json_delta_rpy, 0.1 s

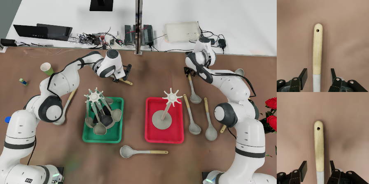R 743 -411 54, -14 -3 -99, 14 -99 1, 50. L 693 136 56, 9 -2 -100, -95 30 -10, 50. Camera 25 -16 1267, 42 0 -91, 4 -100 2

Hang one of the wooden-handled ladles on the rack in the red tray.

{"left": {"rotation": {"roll": -0.1, "pitch": 0.0, "yaw": -0.1}}}
